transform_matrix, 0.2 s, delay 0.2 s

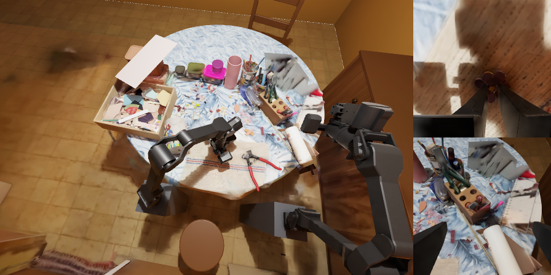R 354 -296 290, 77 5 -64, 4 -100 -3, 86. L 273 61 19, -1 2 -100, -82 -57 0, 10. Camera -7 71 815, 39 6 -92, 16 -99 1
right matrix: 0.638 0.039 0.769 0.354 0.004 -0.999 0.047 -0.296 0.770 -0.027 -0.637 0.290; gripper: 0.086
left matrix: 0.566 -0.824 -0.012 0.273 -0.824 -0.567 0.025 0.061 -0.027 -0.004 -1.000 0.019; gripper: 0.010

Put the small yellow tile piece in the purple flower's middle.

right matrix: 0.637 0.039 0.770 0.354 0.004 -0.999 0.047 -0.296 0.771 -0.027 -0.637 0.290
left matrix: 0.566 -0.824 -0.013 0.273 -0.824 -0.567 0.025 0.060 -0.028 -0.004 -1.000 0.055; gripper: 0.027
